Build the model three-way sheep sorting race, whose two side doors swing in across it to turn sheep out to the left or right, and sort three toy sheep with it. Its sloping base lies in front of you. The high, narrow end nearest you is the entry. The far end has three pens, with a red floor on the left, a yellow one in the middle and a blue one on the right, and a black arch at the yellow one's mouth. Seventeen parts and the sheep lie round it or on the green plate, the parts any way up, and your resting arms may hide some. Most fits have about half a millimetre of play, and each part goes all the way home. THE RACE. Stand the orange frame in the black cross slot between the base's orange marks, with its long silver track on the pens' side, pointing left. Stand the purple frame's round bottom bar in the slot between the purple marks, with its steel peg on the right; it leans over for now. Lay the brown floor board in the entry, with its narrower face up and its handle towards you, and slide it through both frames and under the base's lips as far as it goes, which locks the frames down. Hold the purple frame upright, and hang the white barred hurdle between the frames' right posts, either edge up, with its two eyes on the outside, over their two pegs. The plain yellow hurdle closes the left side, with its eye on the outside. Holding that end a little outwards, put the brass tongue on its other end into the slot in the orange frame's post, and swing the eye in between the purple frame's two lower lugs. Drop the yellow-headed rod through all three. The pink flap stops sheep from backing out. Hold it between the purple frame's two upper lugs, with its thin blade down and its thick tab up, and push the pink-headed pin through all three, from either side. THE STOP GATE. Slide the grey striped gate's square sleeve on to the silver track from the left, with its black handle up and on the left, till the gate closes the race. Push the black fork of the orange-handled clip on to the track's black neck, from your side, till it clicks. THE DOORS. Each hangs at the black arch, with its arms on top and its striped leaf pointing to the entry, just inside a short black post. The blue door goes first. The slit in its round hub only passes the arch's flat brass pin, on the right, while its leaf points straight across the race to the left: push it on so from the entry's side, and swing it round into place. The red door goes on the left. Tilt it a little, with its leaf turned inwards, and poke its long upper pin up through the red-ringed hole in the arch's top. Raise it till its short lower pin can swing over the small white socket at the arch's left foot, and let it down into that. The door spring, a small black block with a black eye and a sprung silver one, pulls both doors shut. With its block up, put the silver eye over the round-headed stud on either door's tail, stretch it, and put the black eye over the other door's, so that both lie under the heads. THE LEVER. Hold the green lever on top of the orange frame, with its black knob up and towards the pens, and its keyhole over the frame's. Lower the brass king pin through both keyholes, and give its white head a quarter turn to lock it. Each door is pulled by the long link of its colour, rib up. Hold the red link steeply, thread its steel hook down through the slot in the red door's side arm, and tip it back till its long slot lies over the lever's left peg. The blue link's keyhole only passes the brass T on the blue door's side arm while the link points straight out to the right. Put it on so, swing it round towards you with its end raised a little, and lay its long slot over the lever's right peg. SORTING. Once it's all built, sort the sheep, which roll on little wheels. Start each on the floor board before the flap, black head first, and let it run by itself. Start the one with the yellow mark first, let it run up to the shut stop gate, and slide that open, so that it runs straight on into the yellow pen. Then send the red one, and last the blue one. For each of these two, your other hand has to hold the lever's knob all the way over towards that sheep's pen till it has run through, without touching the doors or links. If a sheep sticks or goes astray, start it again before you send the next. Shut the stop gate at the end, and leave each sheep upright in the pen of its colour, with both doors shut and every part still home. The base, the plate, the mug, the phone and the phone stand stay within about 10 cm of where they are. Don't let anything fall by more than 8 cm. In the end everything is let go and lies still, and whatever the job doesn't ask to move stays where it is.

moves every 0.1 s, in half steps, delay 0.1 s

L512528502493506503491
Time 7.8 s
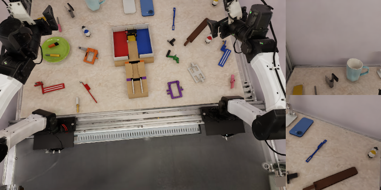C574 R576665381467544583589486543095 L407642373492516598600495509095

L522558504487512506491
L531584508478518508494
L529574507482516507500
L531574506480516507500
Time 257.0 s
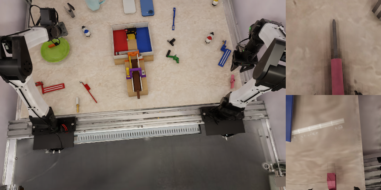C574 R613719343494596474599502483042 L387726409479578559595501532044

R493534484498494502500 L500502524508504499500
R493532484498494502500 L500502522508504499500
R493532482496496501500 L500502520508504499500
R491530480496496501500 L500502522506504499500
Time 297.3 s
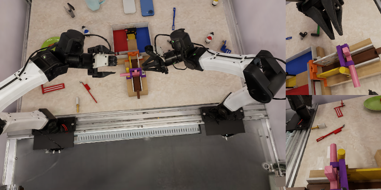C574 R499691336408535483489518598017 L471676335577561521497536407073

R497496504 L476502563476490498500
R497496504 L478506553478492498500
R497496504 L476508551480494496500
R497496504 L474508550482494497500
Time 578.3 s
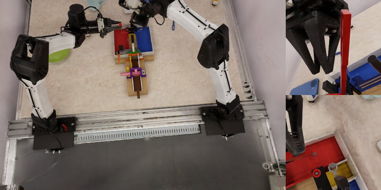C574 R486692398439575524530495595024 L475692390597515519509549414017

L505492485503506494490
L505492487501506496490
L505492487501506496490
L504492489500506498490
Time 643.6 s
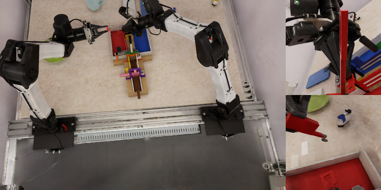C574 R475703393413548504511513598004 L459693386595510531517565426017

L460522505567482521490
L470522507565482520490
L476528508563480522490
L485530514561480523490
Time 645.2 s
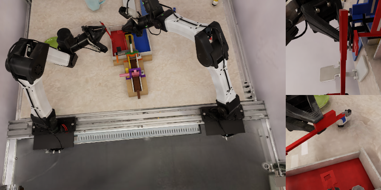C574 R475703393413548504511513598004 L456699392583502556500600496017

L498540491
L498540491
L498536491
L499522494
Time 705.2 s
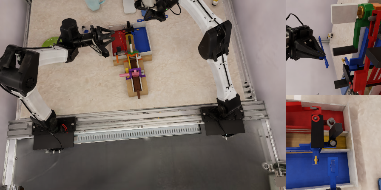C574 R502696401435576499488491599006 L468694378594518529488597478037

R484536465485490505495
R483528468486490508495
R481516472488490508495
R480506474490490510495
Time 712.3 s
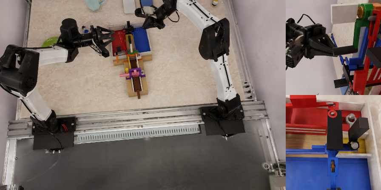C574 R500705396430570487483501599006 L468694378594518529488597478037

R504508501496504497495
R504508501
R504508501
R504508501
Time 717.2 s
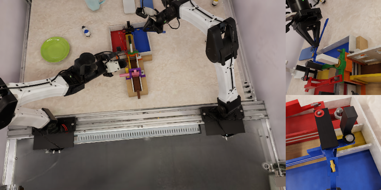C574 R501707394428569498509513599006 L475693351568537563527568432037

R495494505501526494495
R497494504501528496495
R497494504501530496495
R497494504501530496495
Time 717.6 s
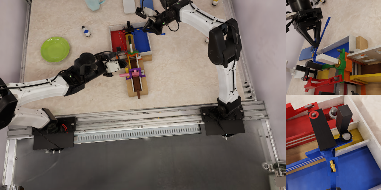C574 R500707393430571506522514597006 L475693351568537563527568432037

R497494504499530494495
R498494502499532494495
R498496502499532494495
R500496502499532496495
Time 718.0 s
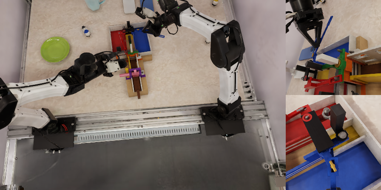C574 R500707393432572513533515593006 L475693351568537563527568432037

R500496502499532496495
R500496502499532496495
R500498502497532495495
R502498500497532493495
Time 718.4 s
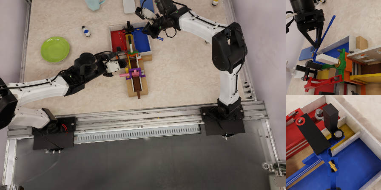C574 R500706392436574522548515587006 L475693351568537563527568432037

R502498502497524495495
R504500503499516496495
R503500505500510498495
R503500505500506498495
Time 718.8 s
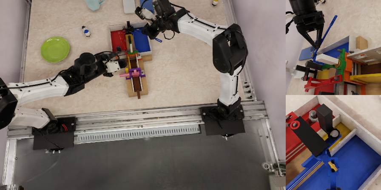C574 R499706391439575526555516582006 L475693351568537563527568432037

R503500505
R503500505
R503500505
R503500505
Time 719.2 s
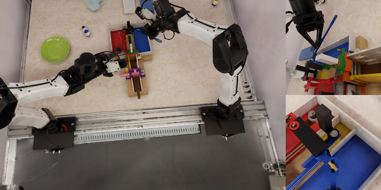C574 R499706391440575526556516581006 L475693351568537563527568432037

R503500505
R503500505
R503500505
R503500505
R503500505
R504500503501510496495
R502498502499518494495
R500498500497522493495
R498498500497524493495
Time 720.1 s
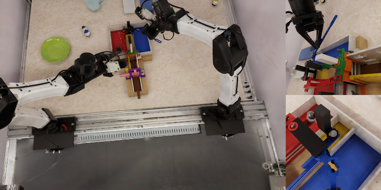C574 R499706391442576529559516579006 L475694351568537563527568431037

R500498500497522495495
R500498500497520495495
R500498500496516497495
R500498500496516497495
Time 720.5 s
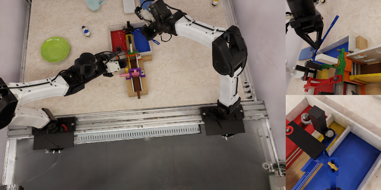C574 R499706391447578534567515573006 L475694351568537563527568431037

R500498500496514497495
R502498500494514497495
R502498500494516497495
R500498500494516497495
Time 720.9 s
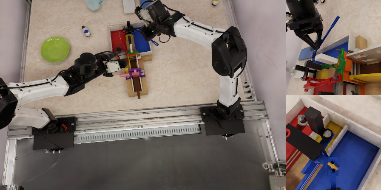C574 R498706390450578537572515568006 L475694351568537563527567431037

R500498500495516495495
R500498500495516495495
R500498500495514495495
R498496500492514497495
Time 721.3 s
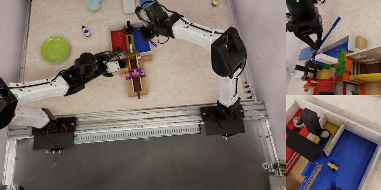C574 R498706390454579540578514561006 L475694351568537563527567431037

R500498502492512497495
R500498502492512497495
R502498500493516495495
R504500501493518495495
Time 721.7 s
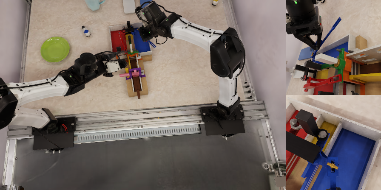C574 R498706390457580542582514556006 L475694351568537563527567431037

R502500500491522494495
R502500500491526494495
R502500498489528492495
R502500498489530492495
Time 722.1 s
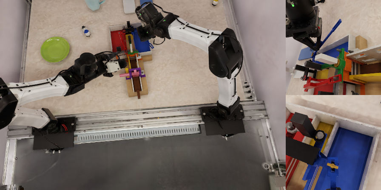C574 R497706389462582544587514548006 L475694351568537563527567431037

R502500498489530492495
R502500498489530494495
R502500498489530494495
R503500496489530494495
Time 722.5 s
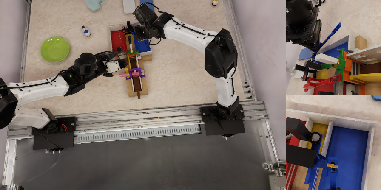C574 R496705389471584546593513535006 L475694351568537563527567431037

R503500496491530494495
R505502497491530494495
R502500498491528494495
R500498500491528494495
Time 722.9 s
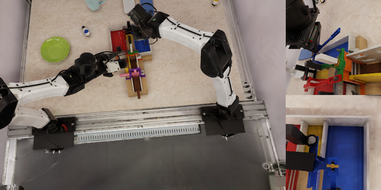C574 R495705389479585548597512520006 L475694351568537563527567431037

R502498498493526495495
R503500496492526497495
R503500496494524497495
R503498494494524497495
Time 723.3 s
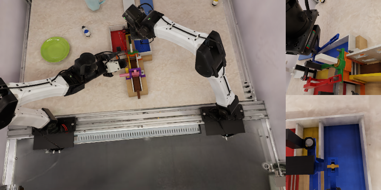C574 R495705389487586549599510510006 L475694351568537563527567431037

R503500494494524497495
R503498494494524497495
R499498496494522499495
R495496495496520501495
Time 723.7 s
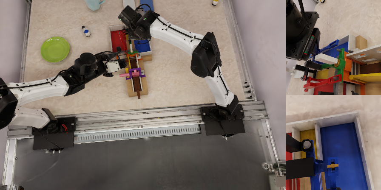C574 R494705389492586550600508501006 L475694351568537563527567431037

R497496495496514501495
R499496496495508503495
R498496498495504503495
R499496496493504503495
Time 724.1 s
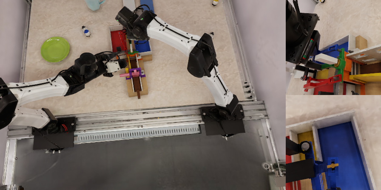C574 R494705389496586551600507496006 L475694351568537563527567431037

R499496496493502503495
R499496496493502503495
R499496496
R497496495
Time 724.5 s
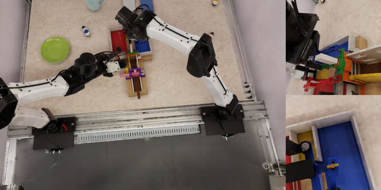C574 R494705389497586551600507495006 L475694351568537563527567431037

R497496495
R497496495
R497496495
R494496497
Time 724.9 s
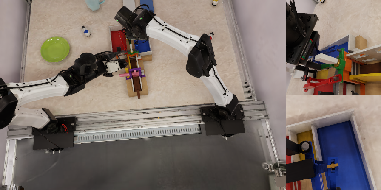C574 R494705389497587550600507494006 L475694351568537563527567431037

R496496497
R496496497
R496496497
R496496497
R496496497502500502495
R496496497
R498496498
hold
R500498500
hold
R500498500502500502495
R500498502504500503495
R499496504
R499498504506500503495
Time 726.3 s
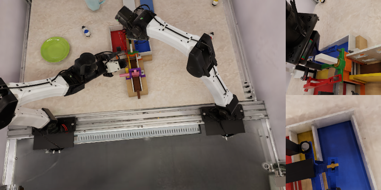C574 R494705389496586550599508494006 L475694351568537563527567431037

R501498504
R499498504506500501495
R499498506506500501495
R499498506508500501495
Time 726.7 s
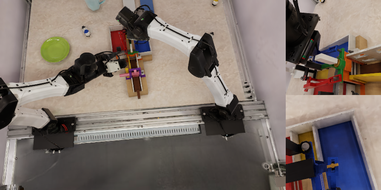C574 R494705389495586551599510494006 L475694351568537563527567431037

R499498508510500502495
R496496509512500502495
R494496511514500503495
R497498508514500503495
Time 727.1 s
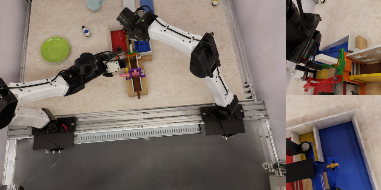C574 R494705389494585553599511494006 L475694351568537563527567431037

R500502502514500501495
R500502502513500498495
R500502502509500498495
R500502502507498495495
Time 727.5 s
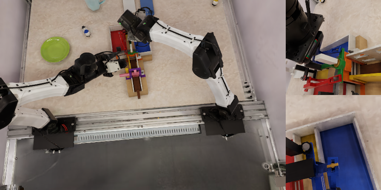C574 R494706389492582556599514494006 L475694351568537563527567431037

R500502502505498497495
R502500502505498497495
R500500502505498495495
R500500502503498494495
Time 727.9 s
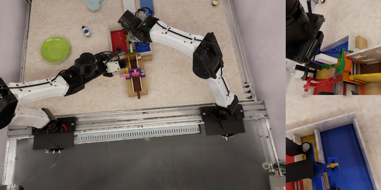C574 R494706389492582557599514494006 L475694351568537563527567431037

hold
hold
R504504499501500494514
R509506496499500492512
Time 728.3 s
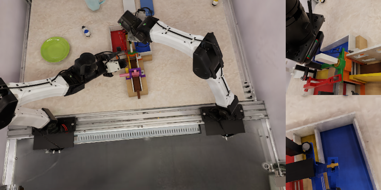C574 R494706389492582557599514495006 L475694351568537563527567431037

R507480493501498494510
R506456491503498496500
R527448517
R545438545508502499500
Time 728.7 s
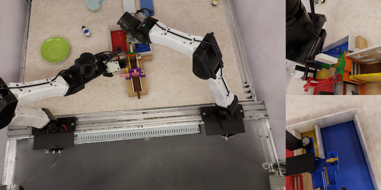C574 R493706387492583556599512496017 L475694351568537563527567431037

R547440555508504501500
R562452570508506501540
R569470578508506501540
R576480583506506499527
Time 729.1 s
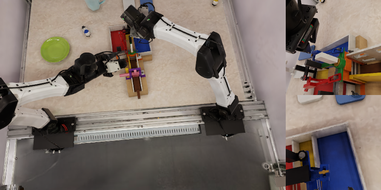C574 R498701392493581558599512495043 L475694351568537563527567431037

R577488581506504499500
R575496577506502499500
R574502571504502499500
R575502569
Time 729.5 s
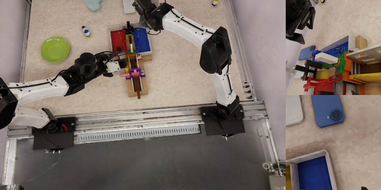C574 R512701404498580560599510490057 L475694351568537563527567431037

R575498569506502501500
R577498567506500501500
R580498564508500499500
R580494562508500499500
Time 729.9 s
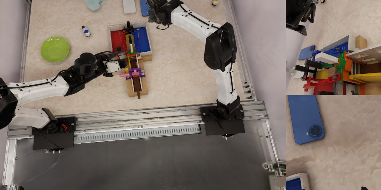C574 R522704412500580560599509488057 L475694351568537563527567431037

R581494560508500499500
R582492560510502500500
R585492556510502500500
R588494555508502499500
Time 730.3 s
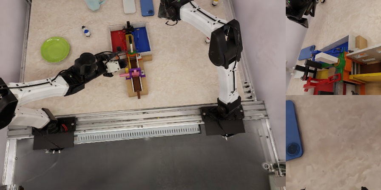C574 R534705420503579561599508485057 L475694351568537563527567431037

R590492551508500499500
R591490549510500500500
R591492545510500500500
R592492543511500498500
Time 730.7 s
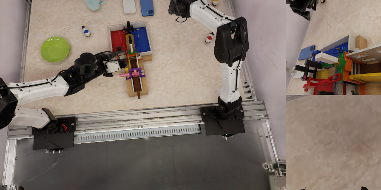C574 R548707426506578563598507482057 L475694351568537563527567431037

R592490543511500498500
R592490539511500498500
R595488536511500498500
R598488532511500496500
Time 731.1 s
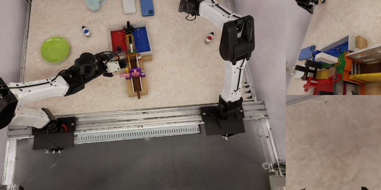C574 R561709431509577564598505480057 L475694351568537563527567431037

R596486530513500496500
R597488526511502496500
R598490522511502496500
R592490519509504498500
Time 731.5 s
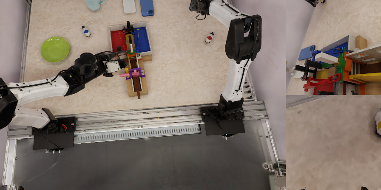C574 R578711434514575565597503476057 L475694351568537563527567431037

R573488513509502498500
R563486512509500498500
R551484509509498498500
R549484509509498498500
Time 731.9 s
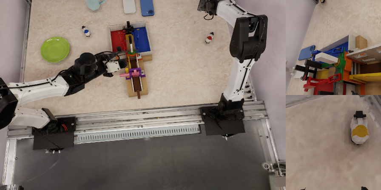C574 R587712435517574565597501474057 L475694351568537563527567431037

R547484511508500499500
R543484510508500499500
R537484509508500499500
R533486508508500499500
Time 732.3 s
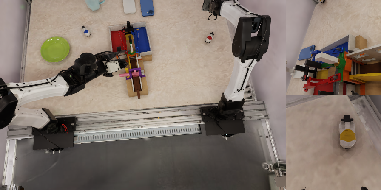C574 R592712435518573565596500473057 L475694351568537563527567431037

R531484508508500499500
R531484508508500499500
R533482508506500499500
R527482507506498499500
